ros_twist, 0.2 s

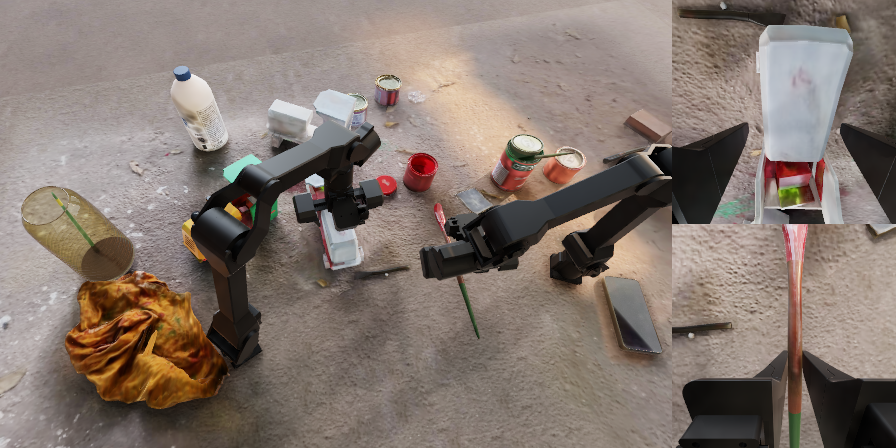R 50 -105 75, 29 -4 -95, -13 -99 1, 10. L 211 121 98, 0 0 -100, -2 100 0, 86. Camera -206 224 784, 50 -12 -86, -23 -97 0

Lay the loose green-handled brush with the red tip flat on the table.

right_twist: {linear: {x: 0.026, y: -0.045, z: 0.030}, angular: {x: -0.01, y: 0.00, z: -0.02}}
right_gripper: {position: 0.000}
left_twist: {linear: {x: 0.001, y: 0.000, z: 0.020}, angular: {x: 0.00, y: 0.00, z: 0.00}}
left_gripper: {position: 0.086}
